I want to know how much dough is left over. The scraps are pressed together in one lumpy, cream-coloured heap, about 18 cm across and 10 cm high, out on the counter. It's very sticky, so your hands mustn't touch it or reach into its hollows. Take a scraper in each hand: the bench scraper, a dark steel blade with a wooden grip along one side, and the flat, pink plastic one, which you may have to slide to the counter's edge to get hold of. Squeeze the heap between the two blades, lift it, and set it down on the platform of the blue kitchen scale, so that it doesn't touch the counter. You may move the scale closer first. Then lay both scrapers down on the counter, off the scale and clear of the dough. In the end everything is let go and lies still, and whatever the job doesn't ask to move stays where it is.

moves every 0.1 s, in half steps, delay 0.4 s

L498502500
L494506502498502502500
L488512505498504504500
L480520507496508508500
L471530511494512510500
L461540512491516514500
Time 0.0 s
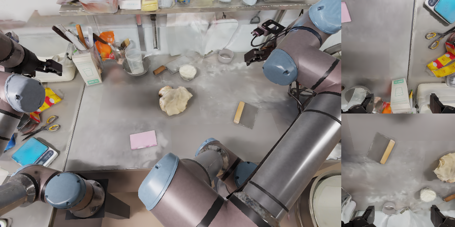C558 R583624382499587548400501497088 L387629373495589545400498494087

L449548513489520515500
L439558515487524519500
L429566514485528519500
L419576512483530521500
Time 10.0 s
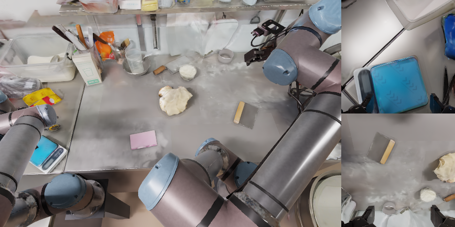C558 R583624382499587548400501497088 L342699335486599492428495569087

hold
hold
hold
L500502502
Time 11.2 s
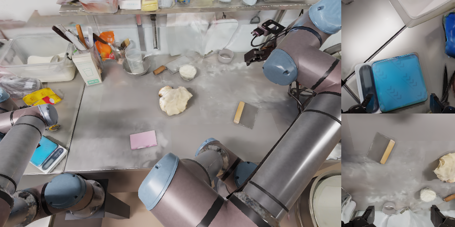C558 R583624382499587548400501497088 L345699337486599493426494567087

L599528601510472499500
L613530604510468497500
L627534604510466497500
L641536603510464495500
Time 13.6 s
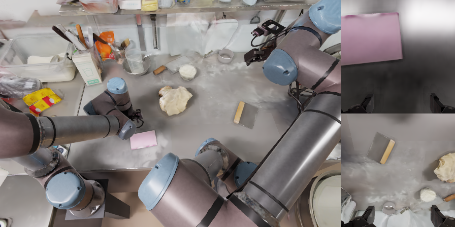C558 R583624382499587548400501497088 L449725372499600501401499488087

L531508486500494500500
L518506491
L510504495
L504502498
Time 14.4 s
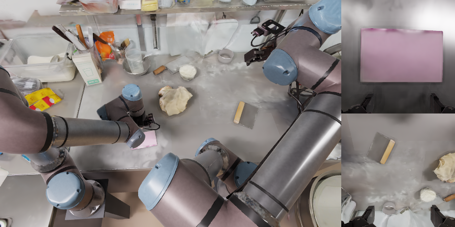C558 R583624382499587548400501497088 L461728367500600500402500480087

R502520500498502502500 L500514494
R504530500496504502500 L502520490500498500500
R504534500494504502500 L501522486
R506538500494506502500 L503518480
R504540502494506502500 L503512474
R506544502494506502495 L504508468498494498500
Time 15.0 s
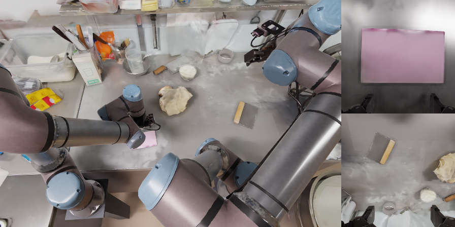C558 R583625382499588548400500497088 L461729367500600500402500480087

R506546502494506502495 L502504464498488498500
R504542500494504502495 L500500466500486498500
R504544500494504504490 L500498464500482500500
R504546500494506504500 L500498462500478500500
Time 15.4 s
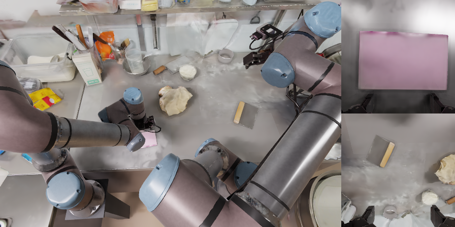C558 R583629382499589546400500499088 L462731364499600500402499479087

R504542500494506504500 L500498466500480500500
R506544502494506502500 L500498466500478500500
R506544502494506502500 L502498464500478500500
R506540502494504502500 L502498468500480500500
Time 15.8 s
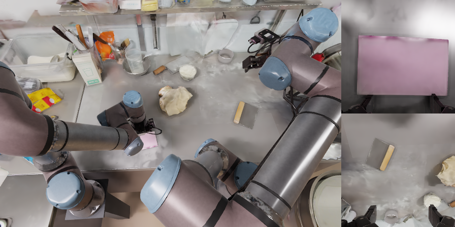C558 R584634382499590544400499501083 L462731360500600500404500473087

R506542500494504502500 L504498464500478500500
R506544500494506502500 L504498464500478498500
R504540500494504502500 L504498466500480498500
R504542500494506502500 L504498464500478498500
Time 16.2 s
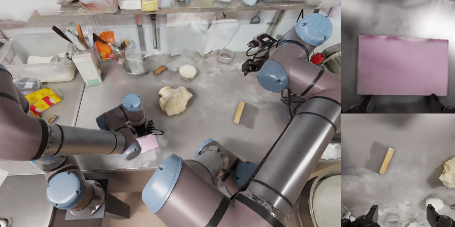C558 R585639382500591542400498504078 L462731356499600500407499464087

R504544500494506502500 L506500464500478500500
R504540500494506502500 L506500466500480500500
R504542502494506502500 L514500469500494500500
R504544502494506502500 L519498471500510500500
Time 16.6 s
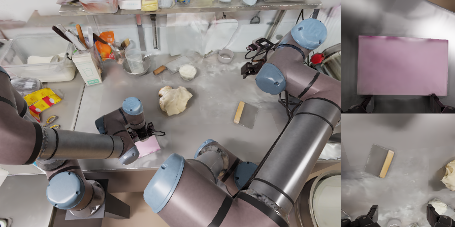C558 R585644382500592539400497506078 L462731352500600500410500456087

R504540502494504502500 L521498475500516500500
R504544500494504502495 L525498475500526500500
R506544500494506502495 L527498473500530500500
R504540500494504502495 L525500475500528500500
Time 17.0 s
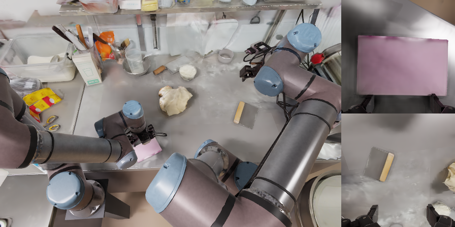C558 R586649382500593537400497509078 L464731348500600500413500450087

R506542500494506502490 L525500473500532500500
R506544500494506502500 L525500471500532500500
R504540500494506502500 L521500475500530500500
R504544500494506502500 L521498471500532500500
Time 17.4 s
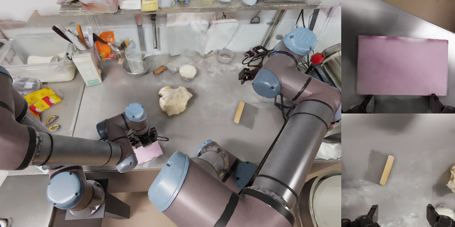C558 R587654382500594535401496511074 L467731345500600500408500460087

R504544500494506502500 L522498469500534498500
R504542502496504502500 L519498471500530498500
R504542502494504502500 L520498469500532500500
R504544502494506502500 L522498467500532500500
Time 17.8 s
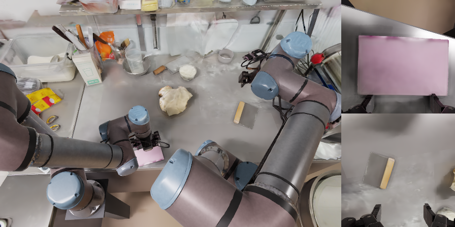C558 R587659382500595533401496514068 L470731342499600500404500472087

R504540500494506502500 L517498471500530500500
R504542500494506502500 L514500469500522500500
R506544500494506502500 L508500466500514500500
R504540500494504502500 L504500468500508500500
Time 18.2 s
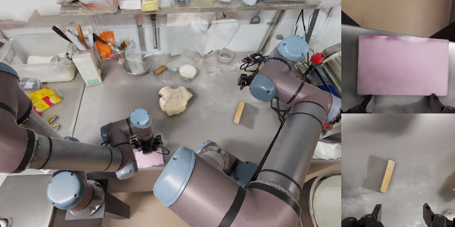C558 R588664382500595531401495516068 L473731338500600500401500485087

R504540500494504502500 L503498472
R504540500494504502500 L501498476
R504542500494506502500 L501498480
R504542500494506502500 L501498482
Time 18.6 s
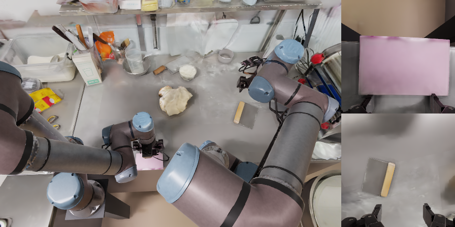C558 R589669382501596528402495518068 L474731334500600500400500494087

R504540500496506500495 L499488486
R504538500496506500495 L499476490
R504532500496504500495 L498470494
R504534500496504500490 L498464494504506500500
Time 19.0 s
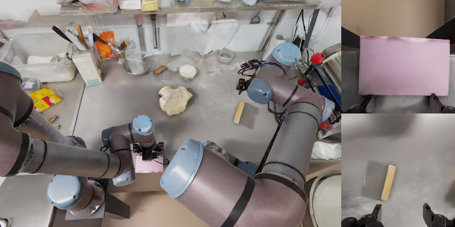C558 R589673382500597526402495520068 L474731332500600500400500494087

R504536500496504502500 L502460492508510500500
R504538500494504502500 L503466482520522501495
R504540500494506502500 L503474474530530504495
R504540500494506502500 L502482468538538506491
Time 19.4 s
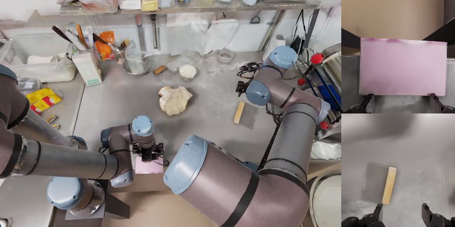C558 R590678383501597524403495523063 L474728330500600500400500495087

R504542500494506502500 L500486464544544508491
R504542500494506500500 L500488462546546510489
R504542500494506500500 L500490462547546512492
R504542500494506500500 L500490462547546514490
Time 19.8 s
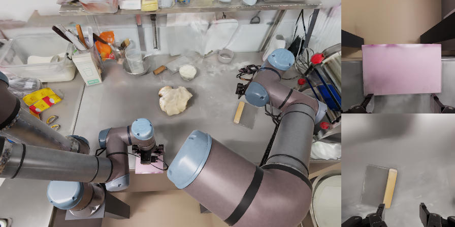C558 R590682383501598522403495525058 L475725328499600509400499504085

R504542502494506500500 L502490462547546518492
R504542502494506502500 L502490462547546520490
R504542500494504502500 L502490460547546522493
R504542500494504502500 L502490460547544524490
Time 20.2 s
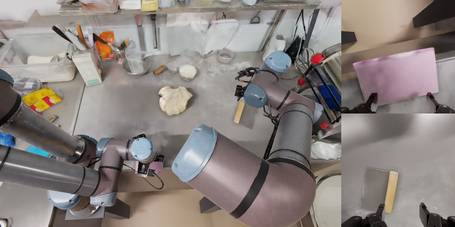C558 R591687383501598520404496527058 L475723323498596528403491522077

R504542500494504502500 L502490460547542526492
R504542500494506500500 L502490460547540528490
R504542500494506500500 L502490460547540530493
R504542500494506500495 L504488460546538532490
